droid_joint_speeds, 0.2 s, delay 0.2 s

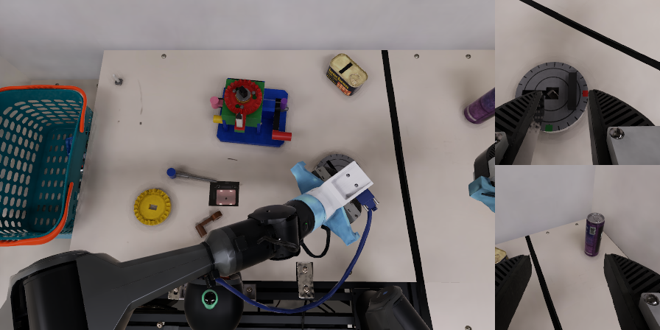R joints -57 38 -39 47 41 -51, 234 -420 289, 84 -39 -38, -42 -91 1, 68. L joints -69 112 -79 30 17 -38, 233 -212 110, 40 -62 -68, -83 -55 1, 39. Camera 109 -27 685, 29 1 -96, 1 -100 -1

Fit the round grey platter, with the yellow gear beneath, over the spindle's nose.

[0.00, 0.00, 0.00, 0.00, 0.00, 0.00, 0.26, -0.01, 0.05, 0.01, 0.06, -0.01, -0.06, 0.57]
